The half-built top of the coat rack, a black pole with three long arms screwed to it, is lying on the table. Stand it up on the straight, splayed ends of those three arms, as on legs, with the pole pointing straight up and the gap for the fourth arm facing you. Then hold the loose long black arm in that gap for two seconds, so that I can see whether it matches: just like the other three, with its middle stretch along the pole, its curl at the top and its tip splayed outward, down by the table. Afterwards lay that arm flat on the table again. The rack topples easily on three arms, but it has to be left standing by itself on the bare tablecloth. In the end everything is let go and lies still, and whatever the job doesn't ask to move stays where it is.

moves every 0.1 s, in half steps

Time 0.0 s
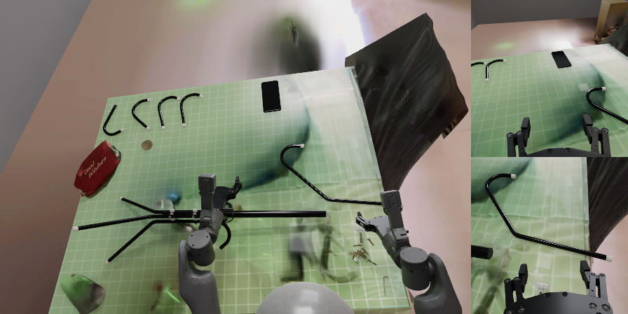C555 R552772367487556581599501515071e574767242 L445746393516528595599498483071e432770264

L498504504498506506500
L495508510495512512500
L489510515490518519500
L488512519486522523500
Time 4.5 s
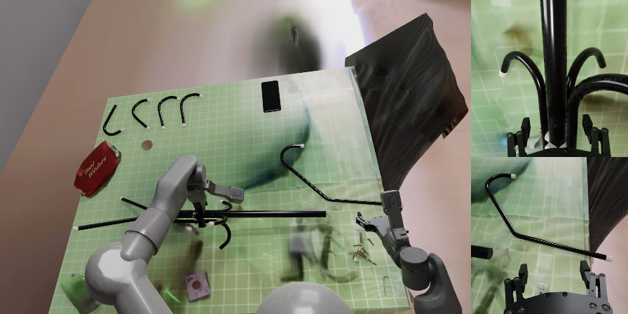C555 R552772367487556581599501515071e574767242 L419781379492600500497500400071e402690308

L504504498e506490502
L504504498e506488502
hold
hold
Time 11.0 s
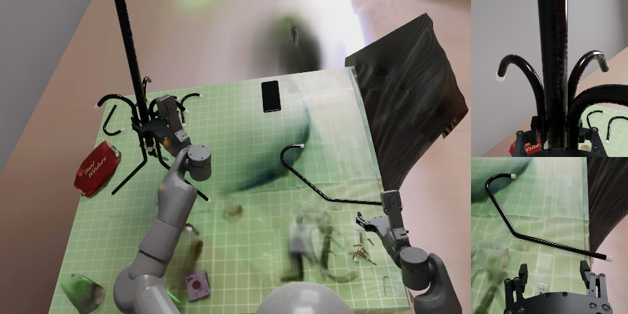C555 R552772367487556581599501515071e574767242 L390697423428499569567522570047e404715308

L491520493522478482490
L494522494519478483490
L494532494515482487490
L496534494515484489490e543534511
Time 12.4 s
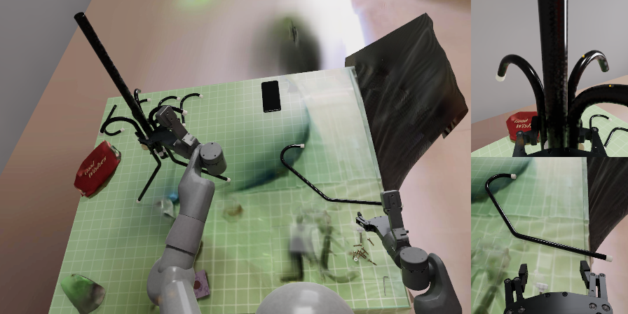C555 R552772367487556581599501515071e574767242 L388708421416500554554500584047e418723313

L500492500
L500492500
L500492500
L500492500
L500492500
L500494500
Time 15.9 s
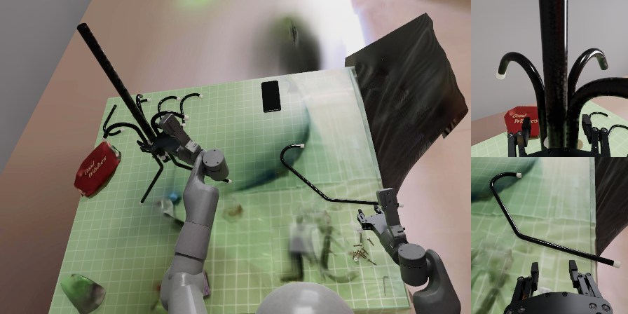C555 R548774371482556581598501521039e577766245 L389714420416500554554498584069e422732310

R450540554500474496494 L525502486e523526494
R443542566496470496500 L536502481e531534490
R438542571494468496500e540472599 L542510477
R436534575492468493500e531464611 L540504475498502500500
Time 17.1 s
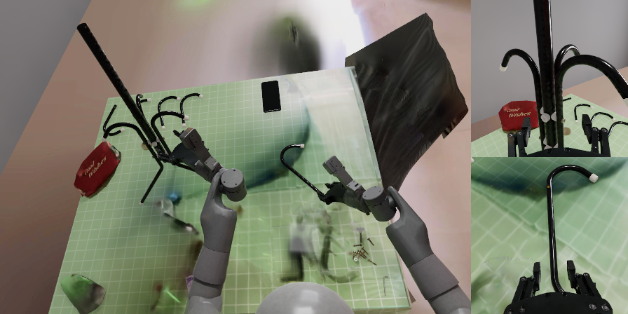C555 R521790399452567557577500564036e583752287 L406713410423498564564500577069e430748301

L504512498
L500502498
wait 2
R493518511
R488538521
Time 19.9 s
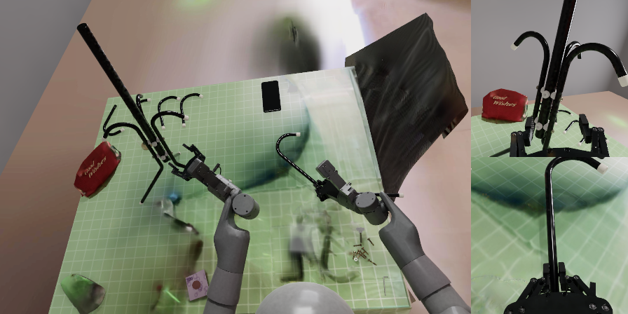C555 R516790406451554568573483566012e581753287 L414721400425488565565469569055e437760289

R499448508541490489490 L542540453539512483484
R498446506541492489490 L546536455537514483500
R496446504539494489490 L546528455539514483500e520528443
R496448504539496489490 L547526458537516483500e520524447
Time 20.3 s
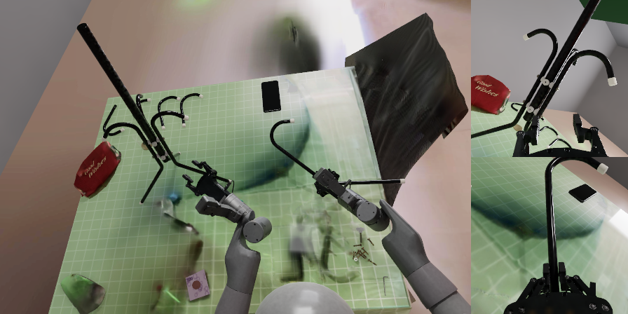C555 R516780408451538578568461562012e584753283 L422725391429478567566445552046e439766279

R494448504541498489490 L545524459536518481500
R492448501541498489490 L545516461536520481500
R488448499539500487490 L547508466534522479500
R490448499539502487490 L547502468532524478500
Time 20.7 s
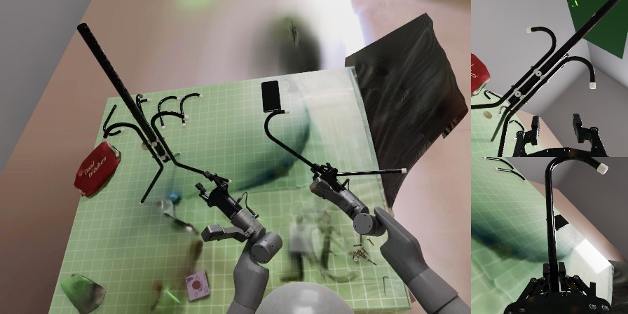C555 R514766409453514587563436544012e585754281 L432728382435470570560423522046e440769269

R486446495539502489490 L545492469532526478500e469504482
R486446495539504487490 L542486471530528478500e461500489
R481446492539508487490 L544474477528530480500
R479446492539508489490 L544470479526530478500
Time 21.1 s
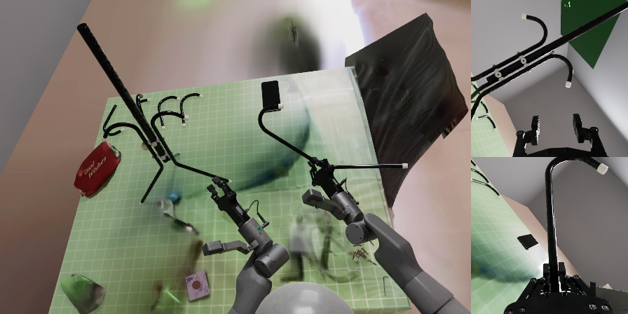C555 R512754408458492590558421520012e584755281 L440725377444465575547412493046e434769267

R477446488537508489490 L541460483522532476500
R479448490537512489490 L541450487520534473500
R477446488537514489490 L539438491516532473500e492498503
R475448486537514489490 L539434495514532473500e510502499
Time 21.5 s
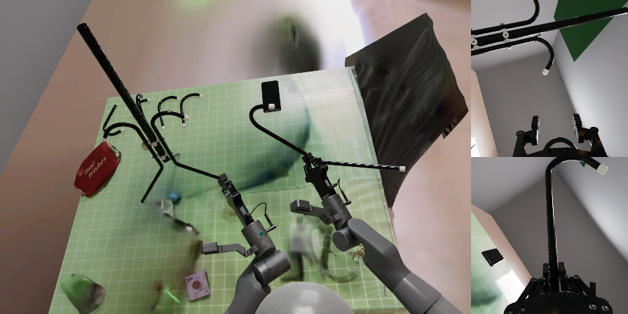C555 R508744406464472589552415495012e580756282 L448717375455465582528407475046e429768268

R473446482537516489490 L530432498509532467500
R472446480537518491490 L528426502506532468500
R468446477537520493490 L528412506505532466500e528496526
R466448475535520493490 L525410508503532468500e541494535
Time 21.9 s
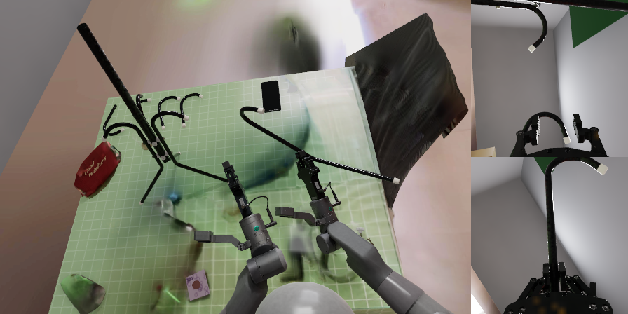C555 R502731401474448581542418461012e571758285 L456701377470473591494405470046e433767273

R460446471533522493490 L521406510499530464500
R460446467535522495490 L521402514497528464500
R460452467530520496490 L519402516497524466500
R464460469526520496490 L515408515494522469500e514442597
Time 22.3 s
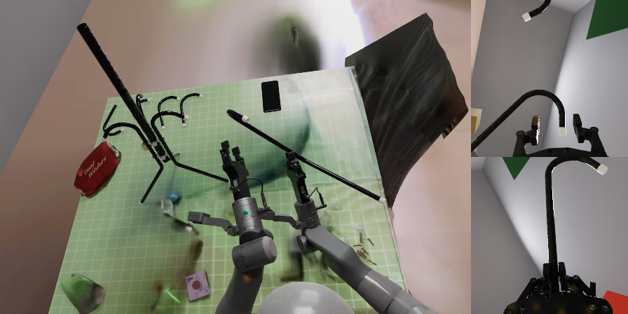C555 R495720394485431570531429437012e560758288 L460685380484485597465409480046e442762286

R472470476520514498490 L511426511496516478500e491442584
R477478482512510499490 L503434508499510486500
R489490491506506498490 L502470506499506492500
R492496495 L500486502
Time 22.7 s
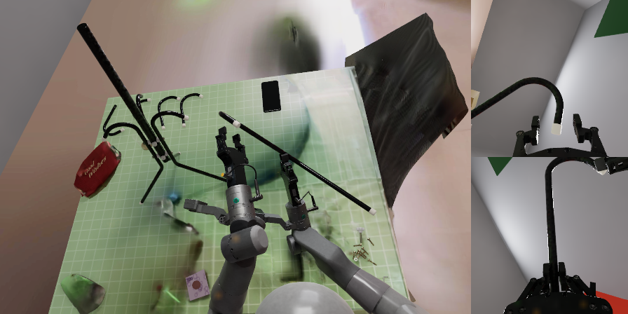C555 R492717391488425566527434430012e555758289 L461676381489488599455412484046e442754297

hold
hold
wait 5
L496490520
L493480538
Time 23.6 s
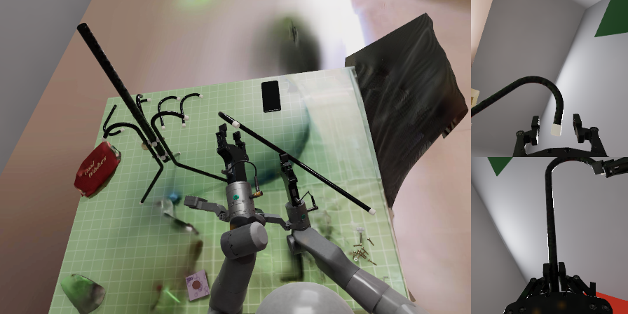C555 R492717391488425565526434429012e555758290 L462675383490488599455412484046e442753298

L488480547e476472528
L490488549e470474526
L489492539500498504484
L494496530500500502484
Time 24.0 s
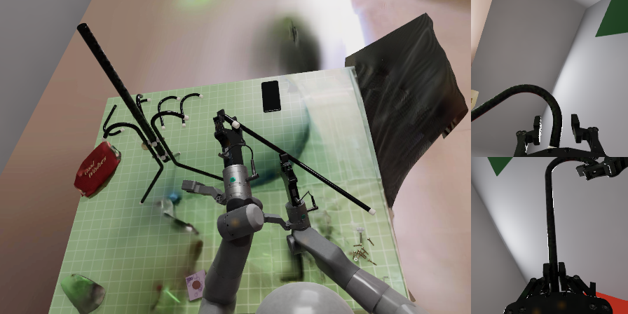C555 R492717391488425565526434429012e555758290 L461672392490488599455412485041e439748302

L495496518500500502489
L495500512e483490507
L498498504500500500469e484492505
L498500502502498500470
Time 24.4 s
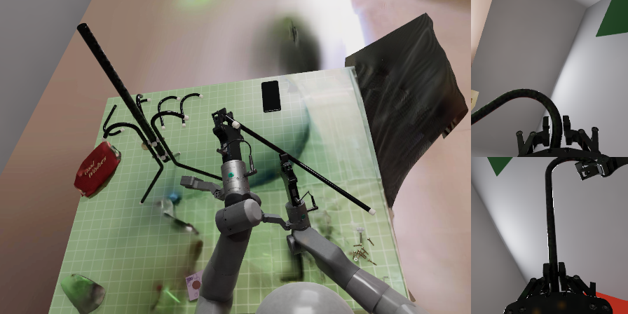C555 R491717391488425565526434429012e555758290 L460672395490488599455412485016e437747304

L500500500500498500482
L498500500500500500487
L500500500500500500487
L498500500500500502487
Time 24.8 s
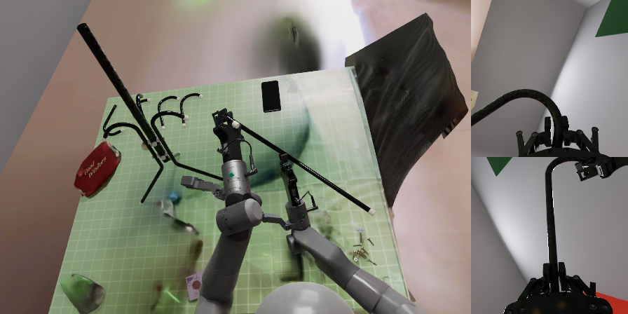C555 R491716391488425565526434429012e555758290 L460672395490488599455412484014e437747304

hold
hold
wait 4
R502500500500500500538
R502500500500500500538
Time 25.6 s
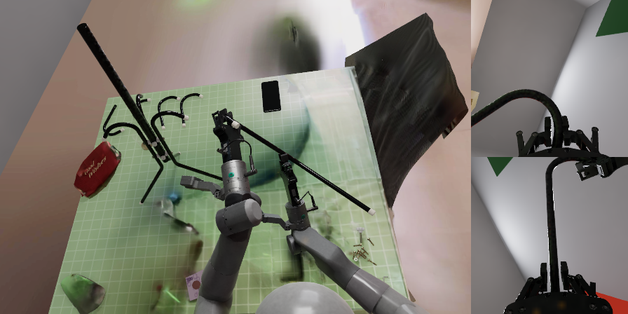C555 R491717391488425565526434429028e555758290 L460672395490488599456412485014e437747304

R502500500500500500531
R502500498500500502511
R503512488
R504522478e513504493
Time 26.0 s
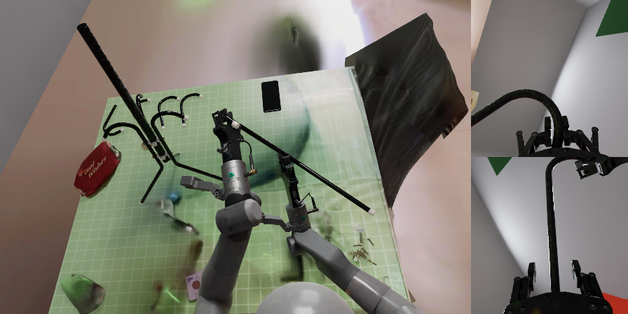C555 R492718390489425565526434429049e555759289 L460672395490488599456412485014e437747304

R503540468494500496500e529510482 L494484500502502500490
R499552460489500491500 L488470501504504500490
R514572455473498486500 L472448502506508502490e465476515
R528584454461498481500 L462434501508512507490e455470516
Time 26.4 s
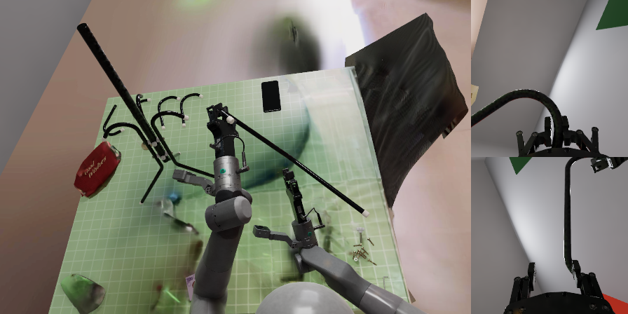C555 R494731383484437576521423440049e567761281 L457665396496485599456411485014e432744305

R550582456460498479500 L428430494515516517490
R563576461460498479500 L410440493518522524490
R582570472460496477500 L389480489520518528490
R590568477460496477500 L391516485522516532490
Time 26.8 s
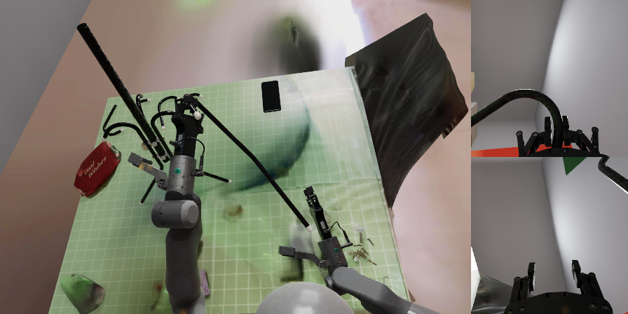C555 R509748377474467591508406468049e590755271 L441655393516472594471407477014e418745299

R600560484462496479500 L395554486519512534490
R605556488464496479500 L397570486519510534490e463550415
R599542494469496482500 L405586486518508531490e482546422
R589536497473496484500 L407592485518508527490
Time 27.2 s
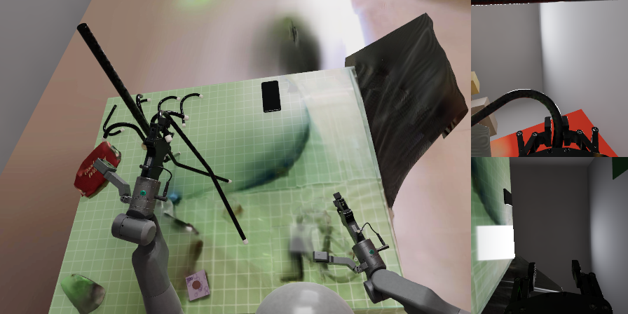C555 R529760375468496595495400494049e609741263 L422667388533462586492408462014e409754283

R564522499481496488500 L415598485518506527490
R548514500489498491500 L417600485518504527490
R522504500494500496500 L431592491514504523490e493510467
R508500501 L440578491513502519490e495506482
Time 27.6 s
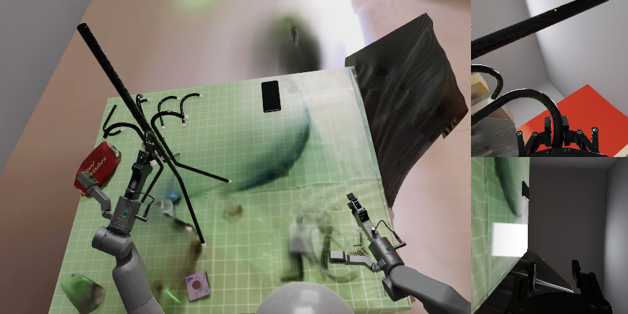C555 R537763375467505594490401502049e615733261 L409683385544458580508413450014e404756273

R500496500 L456556493511502511490
R502496502 L466546495508500507490
L482524499
L494510502e487494489
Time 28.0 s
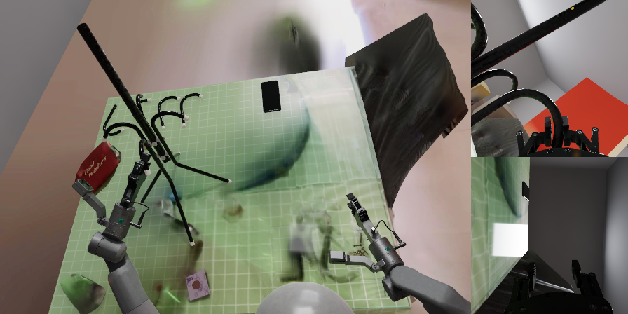C555 R537763374467505594490401502049e615733261 L403691384547455576513418444014e404756271

Le487494491
L502506502
hold
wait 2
L497506514
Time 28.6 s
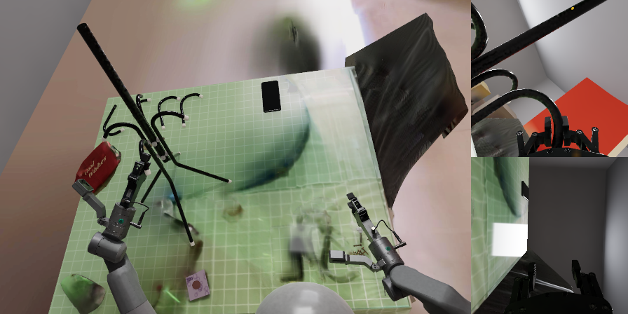C555 R537762375468505594490401502049e615733261 L403691384547456576513418444014e402756270

L492508525
L489506533
L491504535e484480519
L492504531e483480515
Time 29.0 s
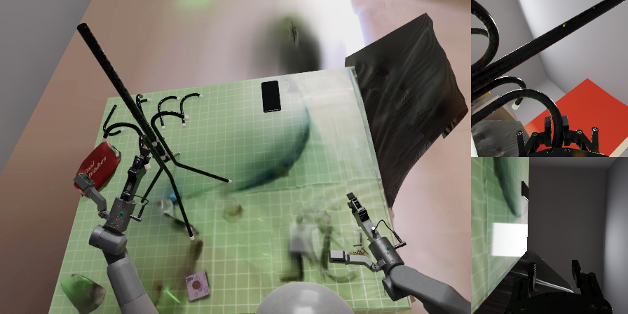C555 R537762375468505594490401502049e615733261 L401693390547455576512418444014e401753274

L492506529498500500490
L494502522
L497500514
L497500508
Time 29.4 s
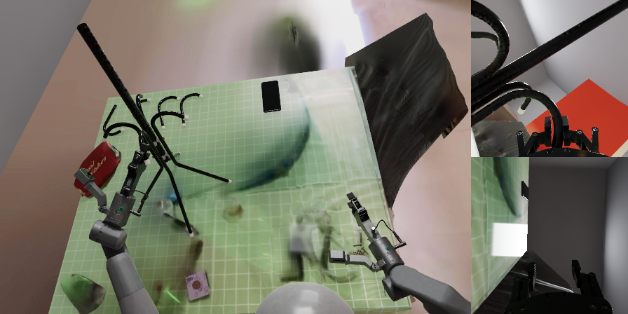C555 R537762375468505594490401502049e615733261 L400694394547456577512417445014e400751276

hold
hold
hold
hold
hold
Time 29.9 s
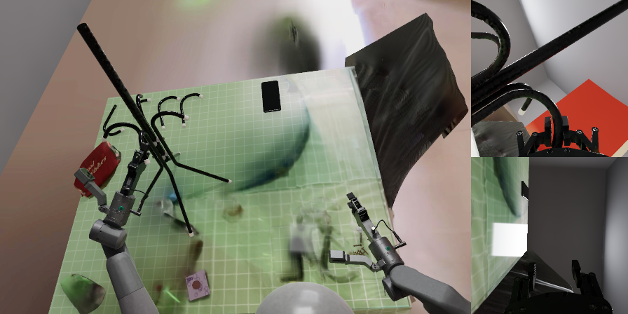C555 R537762375468505594490401502049e615733261 L400694395547456577512417445014e400751277

hold
hold
hold
hold
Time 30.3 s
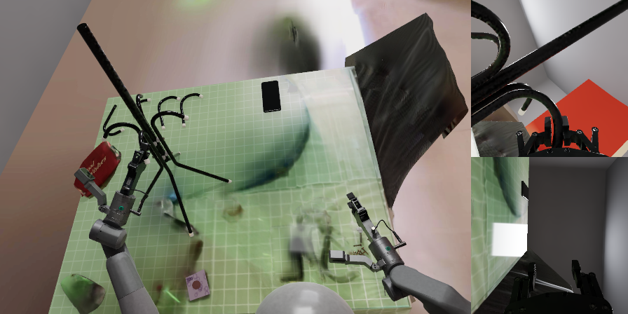C555 R537762375468505594490401502049e615733261 L400694395547456577512417445014e400751277

hold
hold
hold
hold
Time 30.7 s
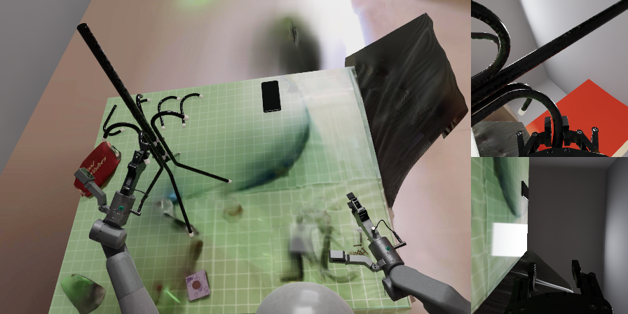C555 R537762375468505594490401502049e615733261 L400694395547456577512417445014e400751277

hold
hold
hold
hold
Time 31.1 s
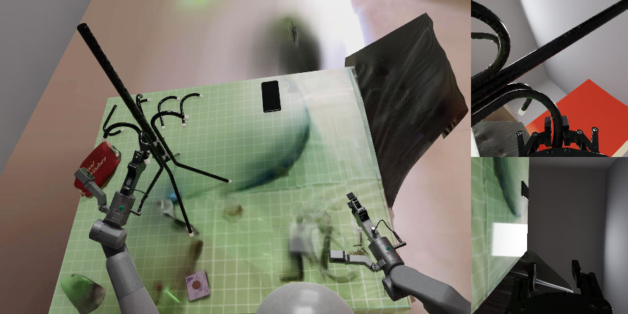C555 R537762375468505594490401502049e615733261 L400694395547456577512417445014e400751277

hold
hold
hold
hold
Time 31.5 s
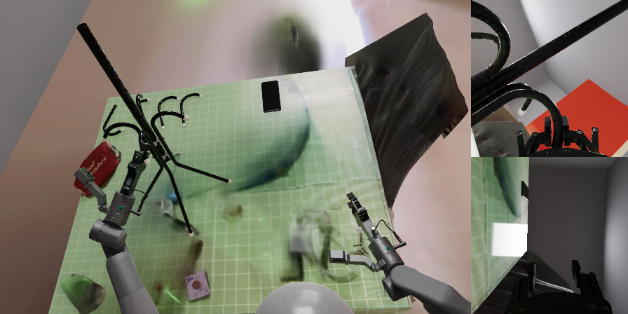C555 R537762375468505594490401502049e615733261 L400694395547456577512417445014e400751277

hold
hold
hold
hold
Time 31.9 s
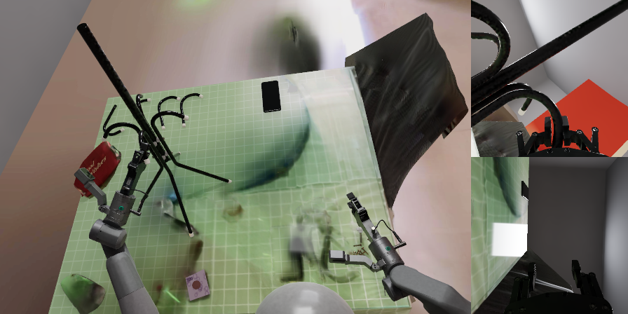C555 R537762375468505594490401502049e615733261 L400694395547456577512417445014e400751276

L503494484
L506488468
L518478449500500504490
L529470440497500510490
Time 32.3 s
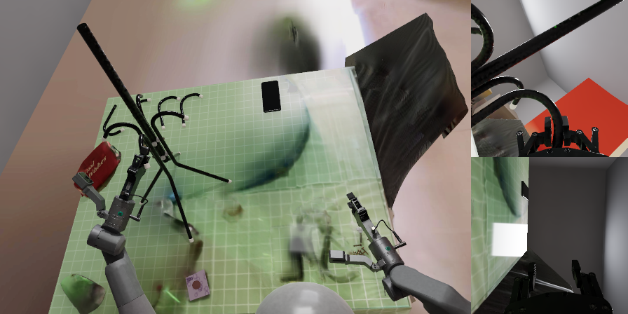C555 R537762375468505594490401502049e615733261 L403690388548457577514417446014e399752272

L548474446496504526490
L564484457495506540490e453472462
L572512472494506546490e451466466
L575544484492506548490
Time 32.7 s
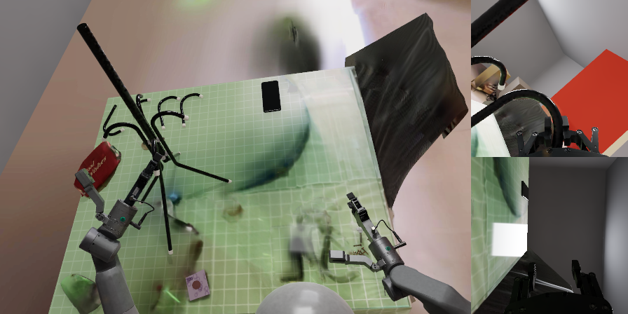C555 R537762375468505594490401502049e615733261 L415689380559475577535422448014e392748265

L577570492490508545490
L575578494493510544490
L573590496495510544490e472472478
L569596495495510544490e470470476
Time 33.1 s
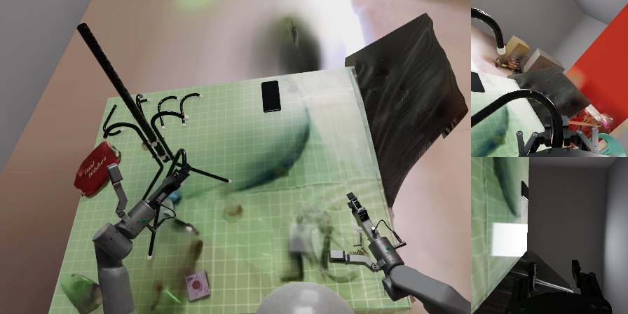C555 R537762375468505594490401502049e615733261 L430706379568499573555435448014e387744262

L565608493495508542490
L563606493495508538490
L561608491495510536490
L557606490497510534490
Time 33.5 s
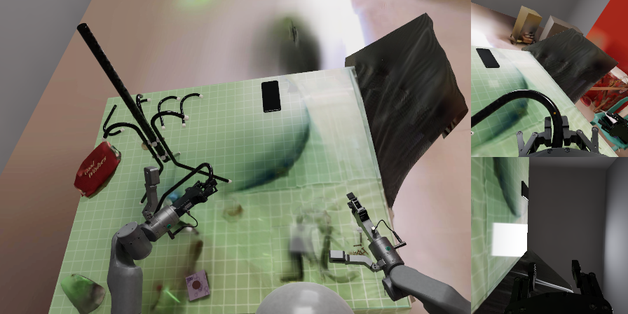C555 R537762375468505594490401502049e615733261 L442727379569521569569451446014e385742260

L555608488497510532490
L553610486497510532490
L551610484497510532490
L551608484500508530490
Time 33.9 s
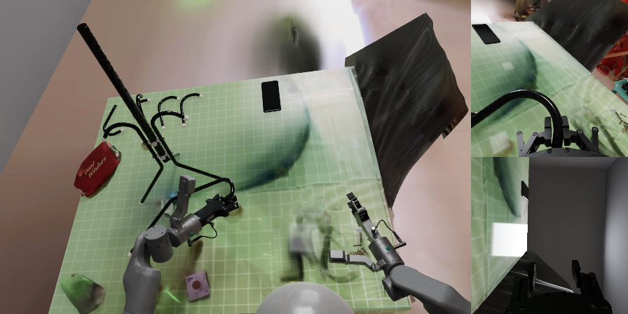C555 R537762375468505594490401502049e615733261 L451750376566538565575469442014e385742260

L549606486500508530490
L552608482500510528490
L549606484500510526490
L550608482500508526490e525530510
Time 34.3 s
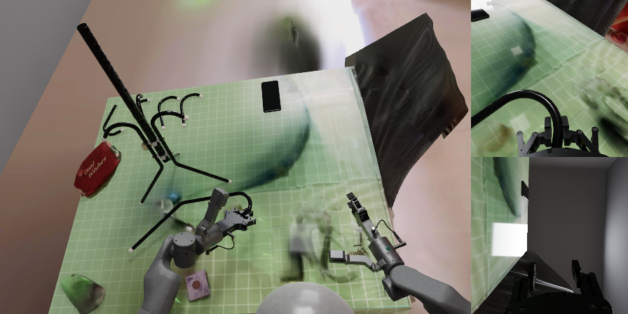C555 R537762375468505594490401502049e615733261 L459770374561550562577483438014e387744261

L543598483500508524490e527530508
L541590483500508520490
L531578486501506516490
L529564488499504512490
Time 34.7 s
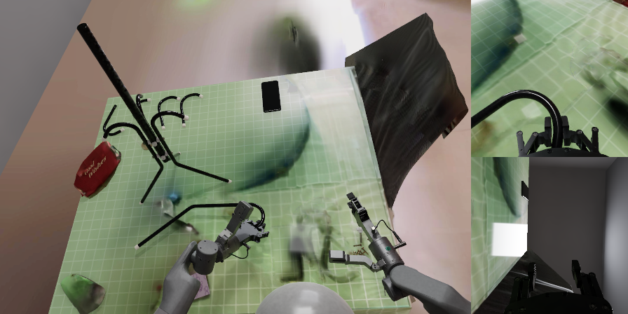C555 R537762375468505594490401502049e615733261 L467791371554560559575497434014e392749263

L516554495499502508490
L508546499
L502536500
L502528498
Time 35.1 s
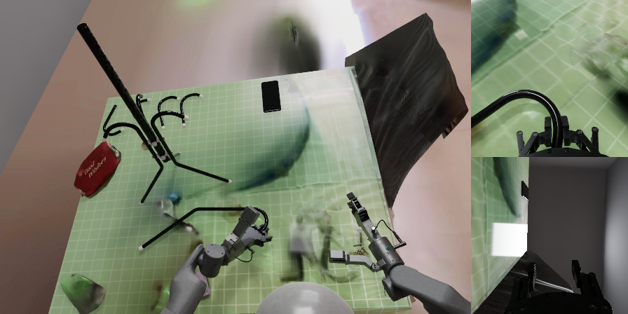C555 R537762375468505594490401502049e615733261 L468799371553561559574500433014e393751263

L502518496
L502510496
L504506498
L504504498
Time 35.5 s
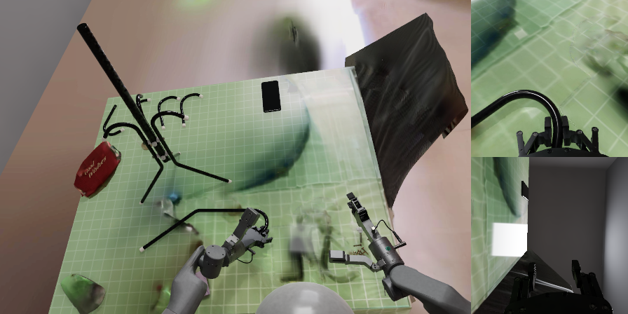C555 R537762375468505594490401502049e615733261 L468801370553561559574499433014e394751263

hold
hold
hold
L502500498500500498527
L502500500500500498527
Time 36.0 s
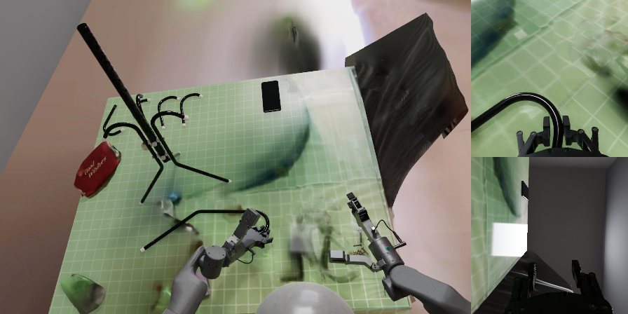C555 R537762375468505594490401502049e615733261 L469801370554561559574499433026e394751263

L500500500500500500522
L498498500500498500505
L498496500
L498494498
